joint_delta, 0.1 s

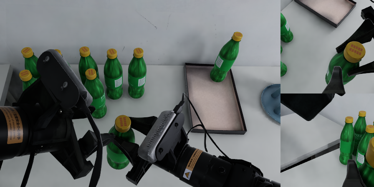R joints 57 60 -36 4 -7 -3, 197 1 308, 54 81 -22, 83 -55 0, 37. L joints -57 67 -85 1 67 -1, 170 38 384, 39 -60 -70, -83 -55 0, 53. Camera 2 -8 721, 56 -6 -83, -4 -100 5

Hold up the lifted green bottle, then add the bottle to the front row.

R496500503496498502463
